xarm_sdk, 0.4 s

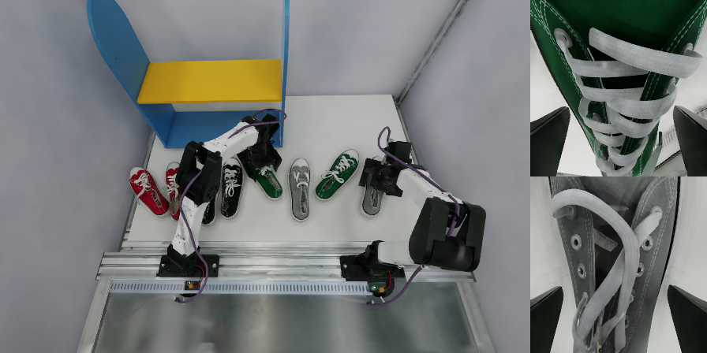R 276 -364 36, 41 -15 -90, -33 -94 0, 86. L 341 52 35, 5 0 -100, 47 -88 2, 86. Camera -110 24 859, 47 3 -88, 0 -100 -3
right.set_servo_cartesian([276.0, -363.9, 35.6, 179.8, -25.8, -19.1])
right.set_gripper_position(850)
left.set_servo_cartesian([340.7, 52.4, 35.3, 178.8, -2.6, 28.1])
left.set_gripper_position(850)

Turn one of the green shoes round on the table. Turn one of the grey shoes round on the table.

right.set_servo_cartesian([266.6, -362.5, 25.0, 179.4, -24.1, -19.0])
left.set_servo_cartesian([335.3, 57.4, 17.5, 181.2, -1.2, 27.5])
